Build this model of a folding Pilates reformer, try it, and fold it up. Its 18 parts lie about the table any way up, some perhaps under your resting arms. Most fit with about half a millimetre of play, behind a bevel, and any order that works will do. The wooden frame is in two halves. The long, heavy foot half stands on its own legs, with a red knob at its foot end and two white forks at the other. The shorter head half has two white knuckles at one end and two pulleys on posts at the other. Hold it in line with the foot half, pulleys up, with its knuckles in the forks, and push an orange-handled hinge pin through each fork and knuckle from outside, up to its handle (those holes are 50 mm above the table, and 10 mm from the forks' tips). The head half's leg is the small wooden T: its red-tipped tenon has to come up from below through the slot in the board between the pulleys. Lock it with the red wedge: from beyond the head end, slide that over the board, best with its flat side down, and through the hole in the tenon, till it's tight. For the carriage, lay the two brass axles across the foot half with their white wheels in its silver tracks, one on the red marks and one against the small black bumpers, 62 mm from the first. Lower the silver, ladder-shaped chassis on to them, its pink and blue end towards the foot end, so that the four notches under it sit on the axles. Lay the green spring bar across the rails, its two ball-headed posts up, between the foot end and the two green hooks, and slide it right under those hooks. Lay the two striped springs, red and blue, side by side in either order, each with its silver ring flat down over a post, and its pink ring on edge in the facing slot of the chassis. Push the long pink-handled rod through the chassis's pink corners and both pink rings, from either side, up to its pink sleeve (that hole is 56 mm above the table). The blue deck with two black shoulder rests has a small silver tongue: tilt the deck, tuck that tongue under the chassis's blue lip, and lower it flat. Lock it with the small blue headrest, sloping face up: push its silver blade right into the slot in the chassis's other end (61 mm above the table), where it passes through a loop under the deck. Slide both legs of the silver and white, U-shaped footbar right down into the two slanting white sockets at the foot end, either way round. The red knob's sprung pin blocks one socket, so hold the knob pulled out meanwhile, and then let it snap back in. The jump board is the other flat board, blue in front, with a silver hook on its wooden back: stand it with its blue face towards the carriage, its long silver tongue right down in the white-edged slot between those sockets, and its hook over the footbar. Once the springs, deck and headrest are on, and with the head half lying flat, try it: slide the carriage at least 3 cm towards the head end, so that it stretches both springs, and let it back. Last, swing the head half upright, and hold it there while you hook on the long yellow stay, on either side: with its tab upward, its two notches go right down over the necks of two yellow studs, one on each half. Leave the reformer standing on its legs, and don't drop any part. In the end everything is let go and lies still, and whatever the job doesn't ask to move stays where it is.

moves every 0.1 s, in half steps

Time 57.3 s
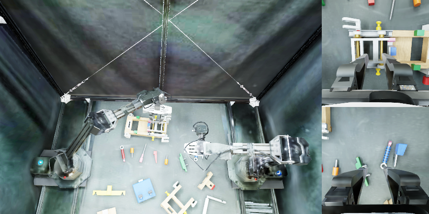C564 R552780323496596526400496500030 L501785364497596473400499509026

R477544441520478492500 L501478510
R479544439523478494500 L501490507
R482538442521478496500 L500496506
R484538439521476499500 L501496504
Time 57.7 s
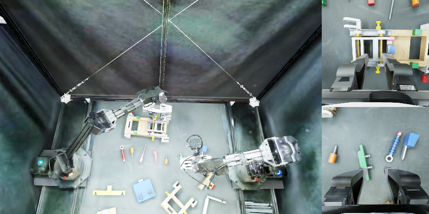C564 R548787313495593537401500489030 L501783365497596473400499509026

R486536441518476501500 L501496504
R487534442518476501500
R493530450516480501500
R496528459513484501500
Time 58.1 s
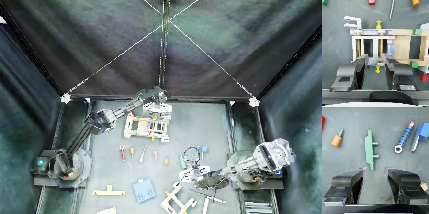C564 R545793303489589545403500477030 L501783365497596473400499508026

R497522469510486501500
R499520476508488503500
R499514482507490501500
R500514492506494500500
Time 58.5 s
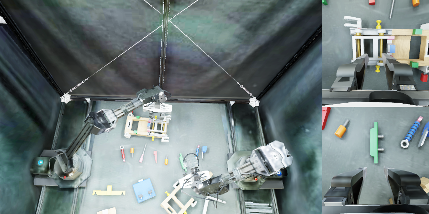C564 R544796299485587547404499471030 L501783365497596473400499508026

R500514500
R500514506
R500516506
R500516508
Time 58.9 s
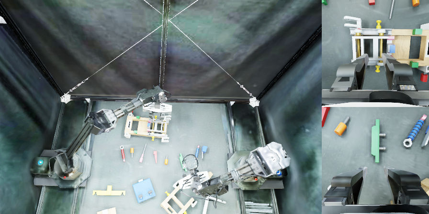C564 R544799299484587547405499469030 L501783365497596473400499508026

R503512508
R503504508
R506502508
R504500507
R504500507
R504500507
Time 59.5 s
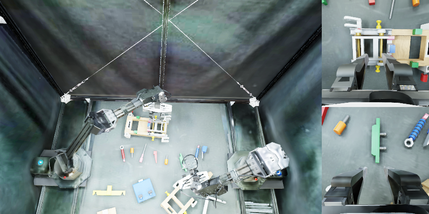C564 R544800299484587547405499469030 L501783365497596473400499508026

R504500507
R501498504
hold
hold
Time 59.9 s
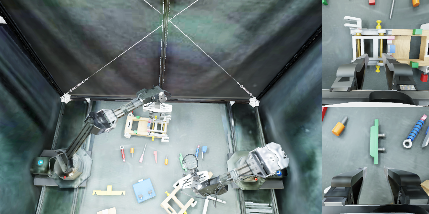C564 R544800300485586548405500470030 L501783365497596473400499508026

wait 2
R497514511
R494530517
R494536523
R494534517
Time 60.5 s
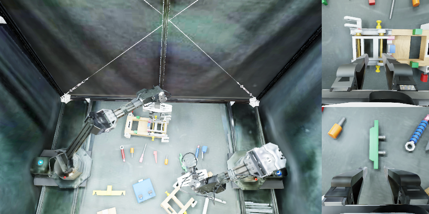C564 R543804303484586548405499470030 L501783365497596473400499508026

R497526511
R497518506
R501510501
R500506500
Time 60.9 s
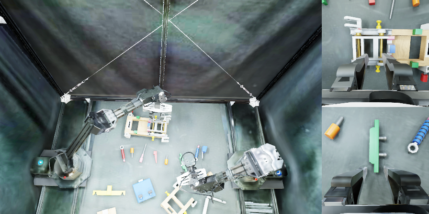C564 R543806304484586548405499470030 L501783365497596473400499508026

R503506500
R501504499
R503504500
R503504500
R503504500500498500470
R499502499500500500470
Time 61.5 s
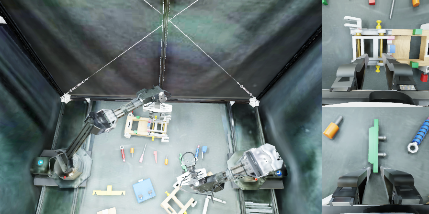C564 R543807304484586548405499470013 L501783365497596473400499508026

R499502499500500500483
R500500500500500500493
R499500499500500500493
R499500499500500500493
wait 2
R499492499
R500484497
R499468499
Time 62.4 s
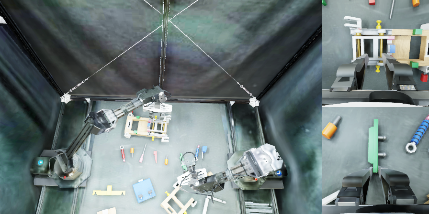C564 R544806304486586549404501470009 L501783365497596473400499508026

R494454497
R490444496
R490442496
R490458496
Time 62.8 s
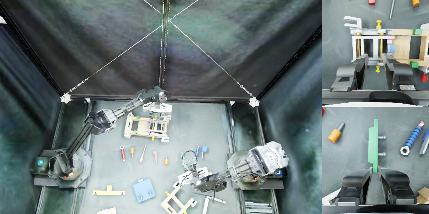C564 R544800305486586549404501470009 L501783365497596473400499508026

R490474496
R490482496
R492486497
R492486497
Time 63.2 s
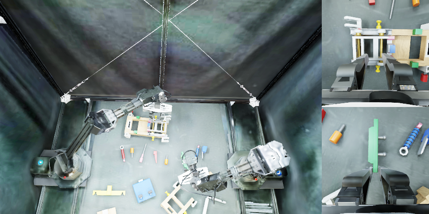C564 R544798304486586549404501471009 L501783365497596473400499508026

R490486496
R492490497
R496494499
hold
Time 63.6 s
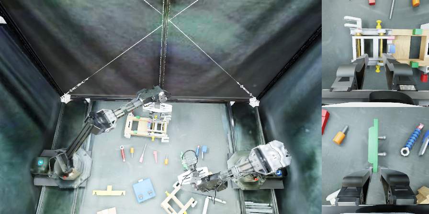C564 R543797304485586548405500470009 L501783365497596473400499508026

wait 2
R484492516510488501493 L497484475494510497500
R472486534520476503493 L493472448490520496500
R466484540523470503493 L489458429487528493500
R469486540524470501493 L487450417486532492500
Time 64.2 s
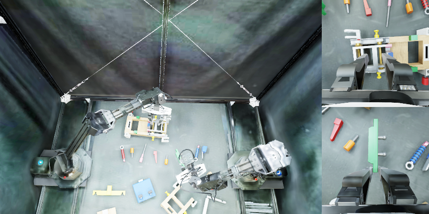C564 R538794308475581554410501457009 L500780358496595468402502519026

R480492534520478500493 L490456431487526493500
R484494533520480497493 L486460432486524494508
R482492533520476497493 L479460431486526494508
R487496530518480496493 L483462438487524493505
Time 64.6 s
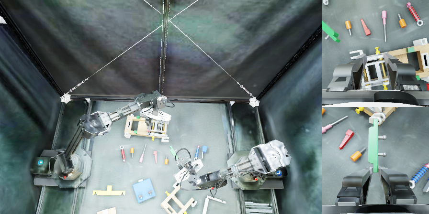C564 R533791313466574559417506445009 L498773347494592461406508532033

R484498527520480497493 L480462435487526493500
R482494527521476496493 L476460428484526493500
R487498524520480494493 L477466438486522494500
R487498524520480494493 L476464434486524494500
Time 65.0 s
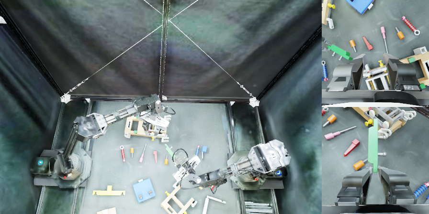C564 R528788316458567562425512435009 L494768338492589455411514544033

R483498523523476494493 L472464429484528493500
R487500518520480494493 L475468438487524493500
R486500517520480494493 L470468436484524493500
R484498518521478493493 L466466432483526492500
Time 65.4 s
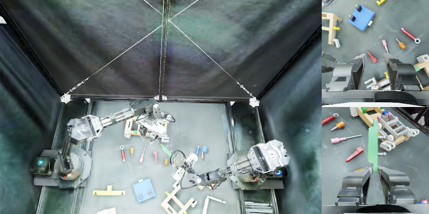C564 R524785318450559563434521428009 L490762328489586450419521554033

R487500516518480493493 L470470442484522493500
R486500514520478492493 L468470439484524493500
R482498513524474493493 L460468435483526492500
R489504511518482493493 L472476449487520493500
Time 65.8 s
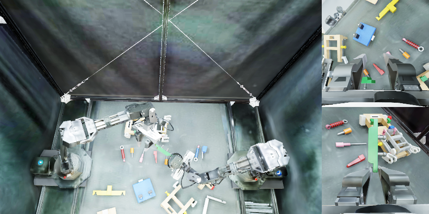C564 R519782320441552562447532422009 L484756317486582444429531563033

R487502510518480493493 L476480456489518494500
R483500508523476492493 L475482460487516496500
R479498507527470490493 L482488470492512497500
R479498504530470490493 L489494480494508500500
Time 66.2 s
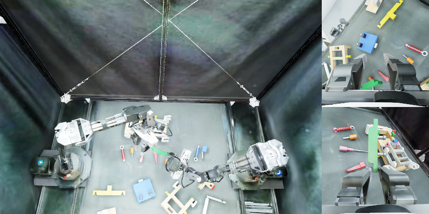C564 R514779320432544558462546420009 L481754314483580442433534566033

R480500503530470490493 L494500489
R480500500530470490493 L496500490
R483502497528470489493 L497502492
R483504494528470489493 L497502492
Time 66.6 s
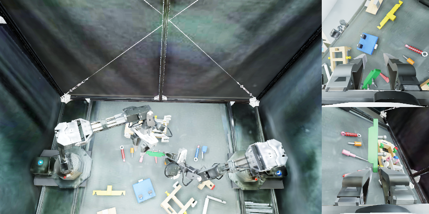C564 R510776319424538552477560423009 L481754313483580442434534567033

R484508493528470489493 L497500492
R487508490528470489493 L499500496
R489510489528470489493
R487510487530470490493
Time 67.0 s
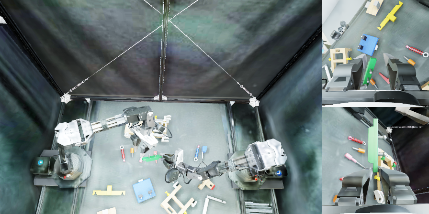C564 R506774316416533543494573432009 L481754312482579441434535567033

R467500487525476500493
R451492487521482510493
R456488493513490513493
R458482497506498517493
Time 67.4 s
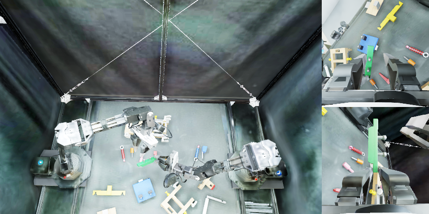C564 R499772313410524536498581442009 L481754312482579441434535567033

R458482500500502520493
R459484501497502520493
R466486503497502517493
R475490503499502513493
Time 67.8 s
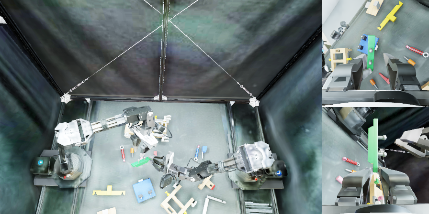C564 R492768312408514536490581442009 L481754312482579441434535567033

R480492503497502511493
R484496504496502510493
R484496504496502510493
R484494504496502510493
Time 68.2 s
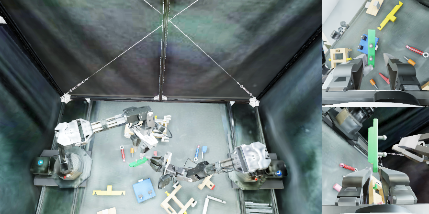C564 R489767311407508535485580442009 L481754312482579441434535567033

R486494506496502510493
R486496506497502508493
R492498506497502506493
R496502507496504504493
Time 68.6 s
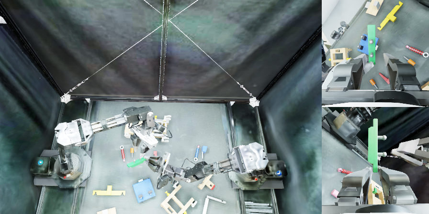C564 R487765311406505535483580442009 L481754312482579441434535567033

R499504510497504503493
R500506508
R501504507
R500504506
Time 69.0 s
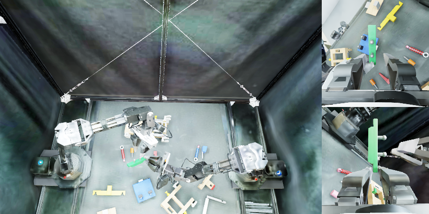C564 R487766311407504535482579442009 L481754312482579441434535567033

R499504504
R500502506
R501500504
hold
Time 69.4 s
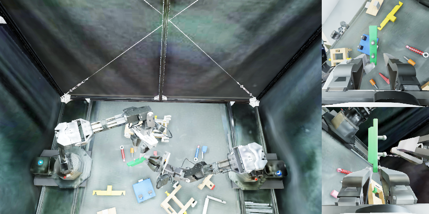C564 R487766311407504536481579441009 L481754312482579441434535567033

hold
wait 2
L499508493
L496518482499498501500
L494524475
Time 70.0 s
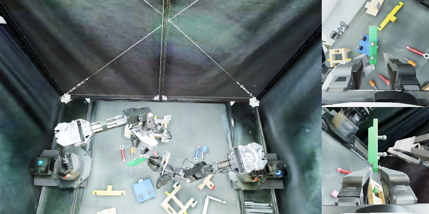C564 R487766311407504536481579441009 L480756311482579441434535567033

L496520476
L497516480497498500500
L497512483
L497512486
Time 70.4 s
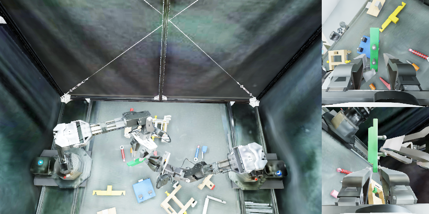C564 R487766311407504536481579441009 L480759308482578440433535566033

L496512487
L496512487
L497508489
L499508490
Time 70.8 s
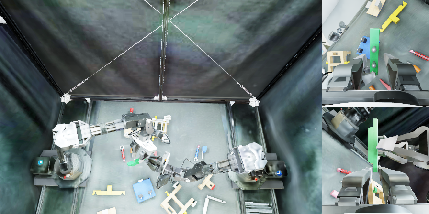C564 R487766311407504536481579441009 L479761306482578440433535566033

L499504493
L497502494
hold
hold
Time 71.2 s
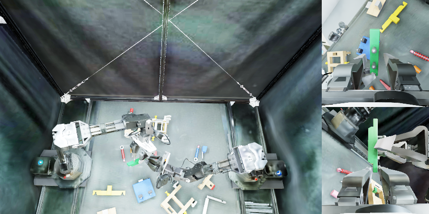C564 R487766311407504536481579441009 L479761306482578440433535566033

hold
hold
L500500497500500500473
L501500499500500500473
L500500497500502500486
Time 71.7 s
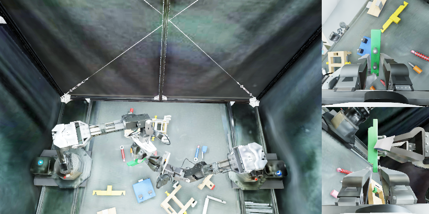C564 R487766312407504536481579441009 L479761305483578440433536565018

L500502500501500501490
L500502500501500501490
L500502500500500500490
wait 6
R500502500500500500515
R500500503500500500515
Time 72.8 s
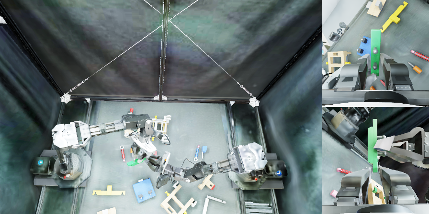C564 R487766312407504536481579441016 L479761305482578440433535566018

R500502500500500500511
hold
hold
hold
L500498503
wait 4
R511500494
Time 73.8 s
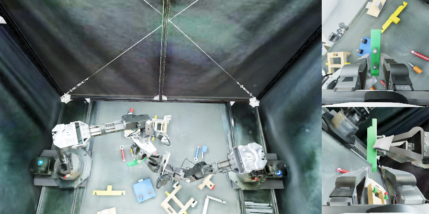C564 R487766312407504536481579442022 L479761305482578440434535566018

R524498490
R545490486
R557476480497500503500
R559442503494508508500
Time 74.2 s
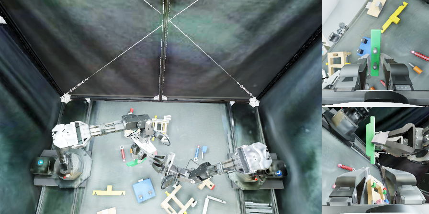C564 R494764311408504538480578441022 L479761305482578440434536566018

R554414528493516513500
R549394550492522514500
R547392558492524514500
R549396567490524513500
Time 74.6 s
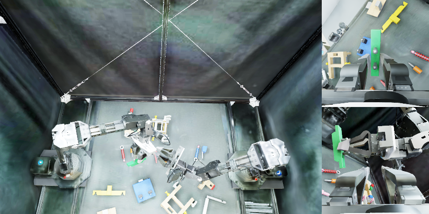C564 R502747318413499549466573441022 L479761305482578440434536566018

R552400569489524514500
R559400568487522516500
R562402562486520514500
R568406559486518514500
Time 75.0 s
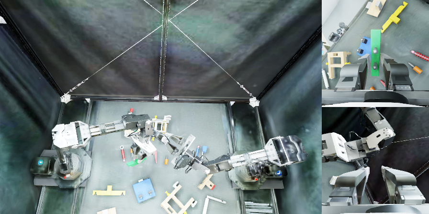C564 R512729330420495560452565441022 L479761305482578440434536566018

R572408561484520516500
R571428559484522513500
R564450555487522507500
R557462554489522506500
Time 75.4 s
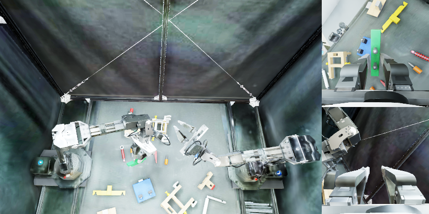C564 R524718339429496570440556443022 L479761305482578440434536566018

R558476555490524501500
R561486558490528499500
R551496551490526496500
R554502548490528493500
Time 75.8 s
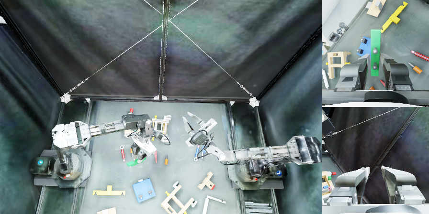C564 R534717349441502581432553449022 L479761305482578440434536566018

R559506548489528492500
R552504541490524493500
R555508538487524493500
R562512537484526490500
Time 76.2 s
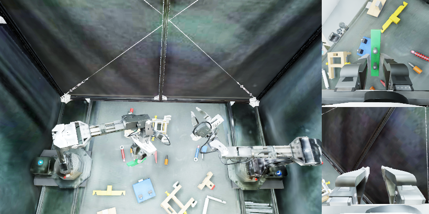C564 R546720357457513590427554458022 L479761305482578440434536566018

R552510530486522492500
R554514525484522490500
R561518524482524487500
R551516520484518490500
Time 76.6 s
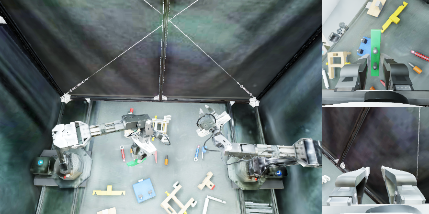C564 R556723361470523593425554462022 L479761305482578440434536566018

R554518517482518490500
R559524511479520487500
R547518510483516489500
R548522503480516489500
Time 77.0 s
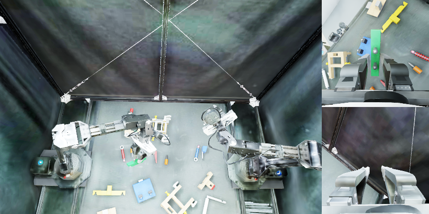C564 R567727362484537591425555464022 L479761305482578440434536566018

R558528499473516487500
R544520499480512492500
R544524493476510490500
R550530484470510487500
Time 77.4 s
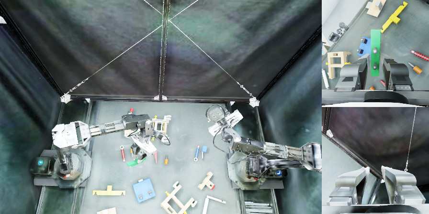C564 R576732361493550586425555462022 L479761305482578440434536566018

R557534477465512484500
R558536470462510487500
R550534462460506489500
R547534456458504489500
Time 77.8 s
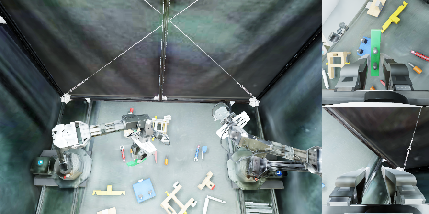C564 R588739354504572570428550453022 L479761305482578440434536566018

R537532449458498489500
R531530446458496491500
R509530449459490496500
R489534455460486497500
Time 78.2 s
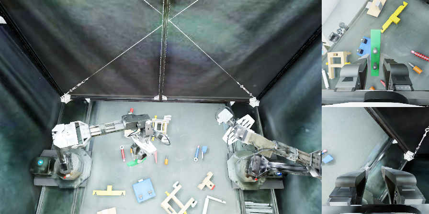C564 R592744345506585552431541440022 L479761305482578440434536566018

R458540466465480501500
R435544477467476504500
R438538489476480504500
R434536493479482507500
